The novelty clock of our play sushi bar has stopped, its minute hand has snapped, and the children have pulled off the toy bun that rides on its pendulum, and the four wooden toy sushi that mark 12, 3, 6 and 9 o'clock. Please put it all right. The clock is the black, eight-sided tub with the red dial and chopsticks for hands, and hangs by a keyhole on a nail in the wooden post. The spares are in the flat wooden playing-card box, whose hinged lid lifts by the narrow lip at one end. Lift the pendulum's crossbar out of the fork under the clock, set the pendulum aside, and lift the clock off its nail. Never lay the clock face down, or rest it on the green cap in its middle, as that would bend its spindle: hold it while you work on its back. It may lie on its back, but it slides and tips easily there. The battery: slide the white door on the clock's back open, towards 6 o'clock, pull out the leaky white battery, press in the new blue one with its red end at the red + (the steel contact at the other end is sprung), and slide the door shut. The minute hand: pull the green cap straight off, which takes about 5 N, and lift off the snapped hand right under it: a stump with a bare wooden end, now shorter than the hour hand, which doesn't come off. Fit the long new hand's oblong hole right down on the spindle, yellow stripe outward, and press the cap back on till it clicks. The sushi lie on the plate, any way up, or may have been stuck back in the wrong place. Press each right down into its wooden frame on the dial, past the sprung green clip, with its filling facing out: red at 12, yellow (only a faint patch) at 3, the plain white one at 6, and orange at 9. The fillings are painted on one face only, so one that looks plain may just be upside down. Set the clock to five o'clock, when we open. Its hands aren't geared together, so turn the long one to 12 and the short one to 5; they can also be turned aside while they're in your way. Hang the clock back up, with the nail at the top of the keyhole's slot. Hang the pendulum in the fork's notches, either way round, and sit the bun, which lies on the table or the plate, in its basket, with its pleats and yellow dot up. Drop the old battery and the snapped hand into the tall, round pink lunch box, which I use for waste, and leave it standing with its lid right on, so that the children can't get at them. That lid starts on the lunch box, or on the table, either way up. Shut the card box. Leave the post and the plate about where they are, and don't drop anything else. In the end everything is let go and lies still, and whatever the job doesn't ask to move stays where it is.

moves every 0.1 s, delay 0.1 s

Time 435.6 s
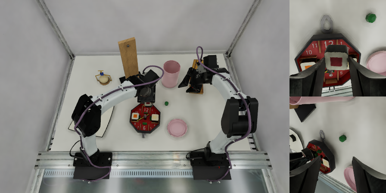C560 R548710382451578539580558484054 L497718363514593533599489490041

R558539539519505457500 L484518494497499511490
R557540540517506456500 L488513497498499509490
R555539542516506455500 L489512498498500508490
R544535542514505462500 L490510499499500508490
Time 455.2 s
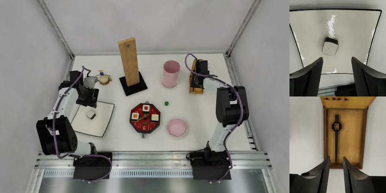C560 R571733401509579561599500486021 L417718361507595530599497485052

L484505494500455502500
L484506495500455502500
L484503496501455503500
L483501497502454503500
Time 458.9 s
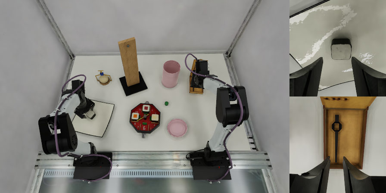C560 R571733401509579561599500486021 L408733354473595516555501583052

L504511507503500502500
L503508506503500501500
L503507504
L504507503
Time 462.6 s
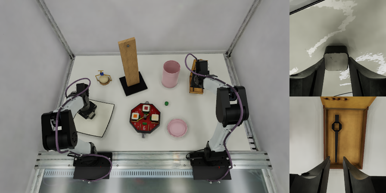C560 R571733401509579561599500486021 L409738357471594520555499584041

L499483509504501501490
L499484507504500501490
L500476505503500500490
L500468504
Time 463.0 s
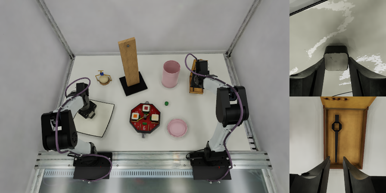C560 R571733401509579561599500486021 L409738357471594520555499584041

L501460500502501500490
L501458496501501500490
L517462481499504500490
L532467468498507500490
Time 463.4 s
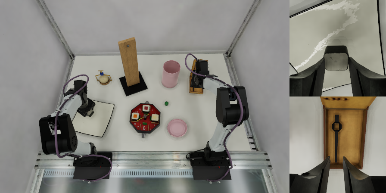C560 R571733401509579561599500486021 L410729357471593521555498583041

L549473461498515499490
L556478458498519499490
L558488457495522500490
L559493458492524501490
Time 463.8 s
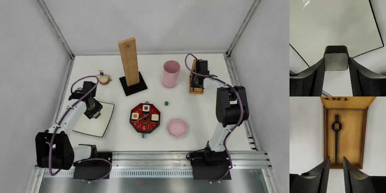C560 R571733401509579561599500486021 L428721348477593529572496569041

L559493463493525501490
L558490467494525501490
L559486474496524501490
L561483482498524500490
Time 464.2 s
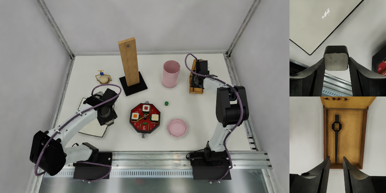C560 R571733401509579561599500486021 L448721337485595528591501542041

L564483488499525500490
L564484490499525500490
L566484494499526500490
L568484497498527499490
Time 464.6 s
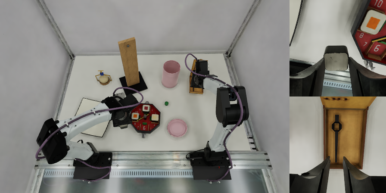C560 R571733401509579561599500486021 L467719333492595530598502518041

L567488504498524499490
L566492509498522499490
L546505509498515498490
L527517506499509498490
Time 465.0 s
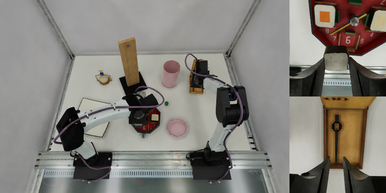C560 R571733401509579561599500486021 L489719335498595530600504495041

L511513502499506497490
L506506499499504497490
L504501499498504498490
L504500498498503498490
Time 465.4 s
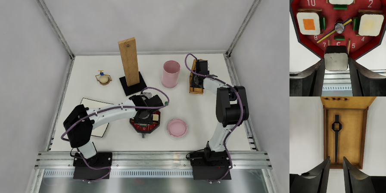C560 R571733401509579561599500486021 L491722336500595531600502493041

L502500497498503499490
L501500497498503499490
L501500497498503500490
L500500497497503500490
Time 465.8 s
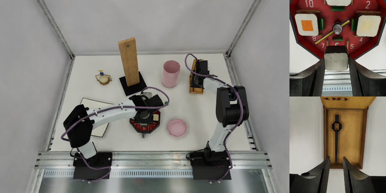C560 R571733401509579561599500486021 L492722336501595531600502493041

L500499497498503500490
L500500497498503500490
L501499497498503500490
L500499497498503500490
L500499497498503500490
L501504496498503500490
L501507496498503500490
L501510496499503500490
L501509496499503500490
L502509496499503499490
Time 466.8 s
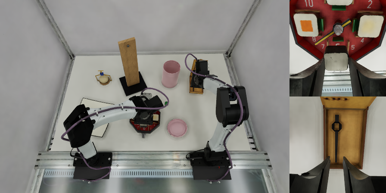C560 R571733401509579561599500486021 L491724336500595531600502493041

L503508497499503499490
L502508498499503499490
L502505498499503500490
L502503498
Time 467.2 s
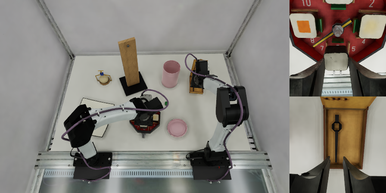C560 R571733401509579561599500486021 L491727336501595531600502492041

L502501498
L502500498
L501500498
L501500498
L501499498
L501499498
L501499498
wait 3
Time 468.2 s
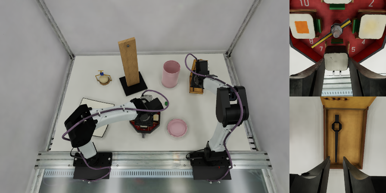C560 R571733401509579561599500486021 L492727335501595531600502491041

hold
L501502499
L500504500
L500504500
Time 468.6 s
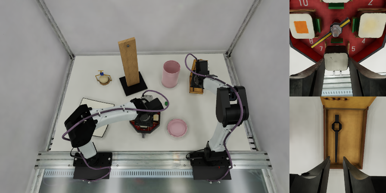C560 R571733401509579561599500486021 L492727335501595531599502489041

L500504501
L499503501
L498503500
L498503500
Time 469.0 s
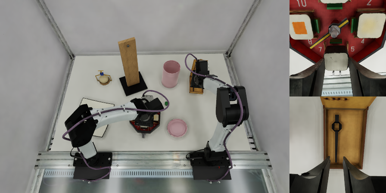C560 R571733401509579561599500486021 L492728335502595530599502489041

L498503500
L498503500
L498503500
L498503500
L499502500
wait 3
L500504500500499499490
L500508500
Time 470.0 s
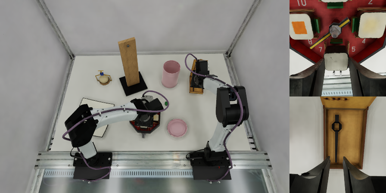C560 R571733401509579561599500486021 L492728335502595530599502489041

L500512500
L501512500
L502509501
L502508502
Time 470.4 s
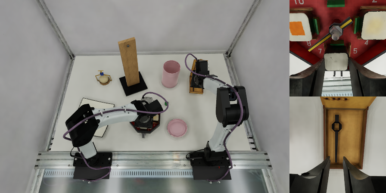C560 R571733401509579561599500486021 L491732334502596529599502488041

L502508503
L502508503
L501507503
L501505503
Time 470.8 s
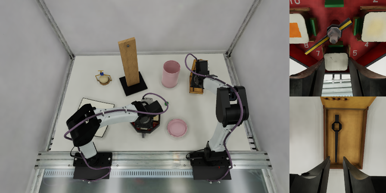C560 R571733401509579561599500486021 L492733334502596529599501488041

L500506503
L501506503
L501507503
L501508503
L501508503
L501508503
L501508503
L500508503
L501508503
L501508503
L501508503
L501508503
L501508503
L500508503
L501508503
L501508503
L501508503
L501508503501499499514
L501508503501498499510
L501508503501498499510
L501506503
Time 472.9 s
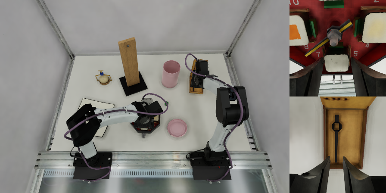C560 R571733401509579561599500486021 L492734334503596529599501488050

L500506503
L500506503
L500506502
L500506502
L500505502
L500505503
L506499506502498498500
L511494509503498496500
L512488509504498494500
L512482509505498493500
L509483508504498494500
L507484507503498495500
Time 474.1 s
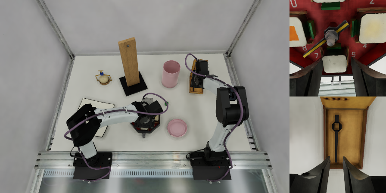C560 R571733401509579561599500486021 L493734335504595530599500488050

L507485506503498495500
L506485506503498496500
L506485506503498496500
L505486505503498496500
L504486505502498497500
L504487505502498497500
L503479504502498497500
L502471503502498498500
L501461503502498498500
L501453503502498498500
L499451503501503499500
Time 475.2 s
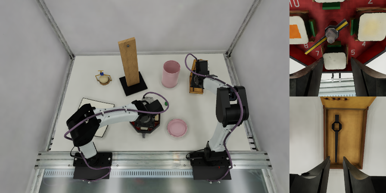C560 R571733401509579561599500486021 L493730335503595530599500488050

L496451502500507500500
L493457506499518501500
L490462511498527502500
L490467517498534502500
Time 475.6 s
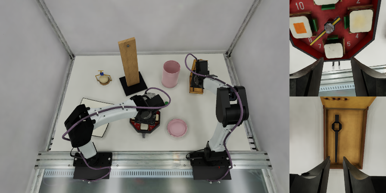C560 R571733401509579561599500486021 L494721336505596528598501480050

L493470521498538501500
L499474521498541500500
L502479521498543501500
L506487520498543502500
